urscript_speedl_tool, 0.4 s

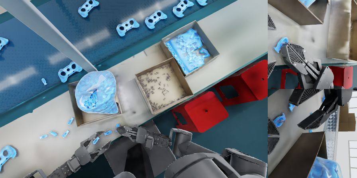R -89 676 -112, -97 17 18, 18 0 98, 3. L -150 646 -151, 69 53 49, 58 0 -82, 54. Camera 701, -1 99 16, 100 1 0

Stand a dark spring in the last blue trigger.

speedl(in_tool([-0.008, 0.001, 0.002, 0.00, 0.00, 0.00]), a=5) # right
rq_move(255) # right
speedl(in_tool([0.000, 0.000, 0.000, 0.00, 0.00, 0.00]), a=5) # left
rq_move(127) # left
